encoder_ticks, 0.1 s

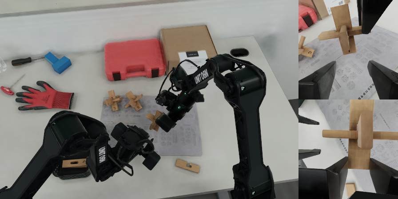R joints 15 126 63 -25 -26 -29, 308 -131 122, -11 43 -90, 71 -60 -37, 28. L joints -61 141 41 67 -17 0, 267 -52 120, 67 -55 -51, -70 -69 -17, 41. Camera -136 -28 949, 56 -5 -83, -9 -100 0
2216,3483,2766,1765,1752,1713,28,1357,3654,2514,2805,1851,2053,41

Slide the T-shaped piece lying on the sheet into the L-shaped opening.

2244,3496,2816,1731,1834,1712,0,1354,3586,2444,2762,1835,2082,41
